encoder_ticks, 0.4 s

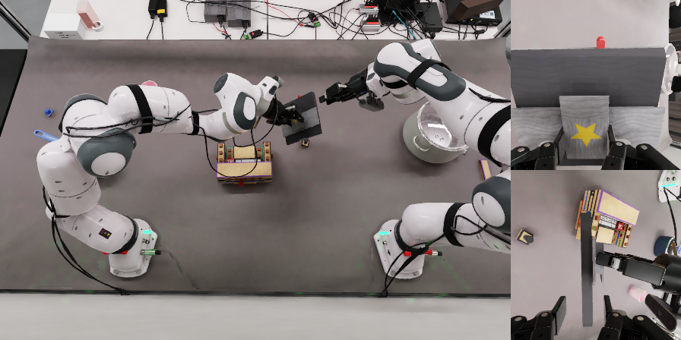R joints -4 -13 24 -136 60 124 150, 437 -209 312, 0 70 -71, -25 69 68, 45. L joints -28 25 -31 -110 -55 164 -1, 396 -113 232, 1 -73 -68, -4 -68 73, 47. Camera -154 26 1214, 34 1 -94, 1 -100 -1
2003,1898,2319,500,2733,3463,3757,45,1734,2327,1692,793,1425,3912,2039,47

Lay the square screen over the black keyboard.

1969,1841,2279,510,2673,3404,3788,65,1727,2265,1717,754,1536,3888,2076,6
